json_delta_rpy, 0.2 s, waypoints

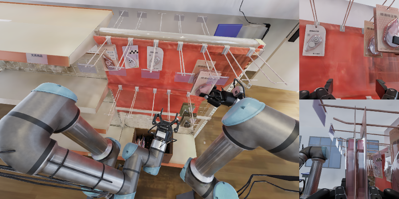R 415 -180 1005, 0 98 21, 100 -1 6, 33. L 356 -33 887, 93 -25 27, -26 -97 0, 79. Camera -66 57 1478, 64 4 -77, 10 -99 3

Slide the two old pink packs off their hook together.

{"right": {"position": {"x": 0.7, "y": -0.2, "z": -0.5}, "rotation": {"roll": 0.1, "pitch": 0.0, "yaw": 0.0}, "grip": 0.27}, "left": {"position": {"x": 0.1, "y": 0.1, "z": -0.1}, "rotation": {"roll": 0.1, "pitch": 0.1, "yaw": 0.0}}}
